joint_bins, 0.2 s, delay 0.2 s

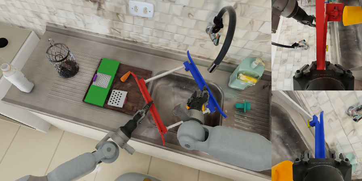R joints 29 63 -87 112 104 -41 82, 602 -99 248, 89 -15 -42, 29 -50 81, 53. L joints 80 -39 2 -119 55 20 -18, 479 109 223, 89 -45 10, 11 -1 -99, 22. Camera 173 102 1025, 40 11 -91, 27 -96 0

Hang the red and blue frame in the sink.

129 136 126 121 137 127 133 134 128 128 128 128 128 128 128 0
